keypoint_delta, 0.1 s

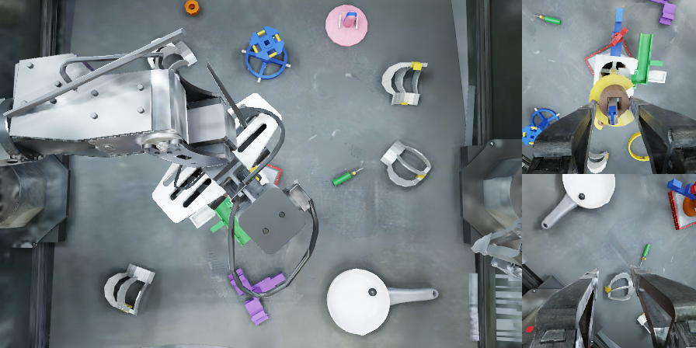R 297 476 -76, -41 89 -18, -78 -24 58, 30. L -30 462 26, 20 97 -17, -71 2 -71, 31. Camera 721, 0 100 6, 100 0 0

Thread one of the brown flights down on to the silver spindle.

R500500500503501497496499502 L497508494528498522483499479
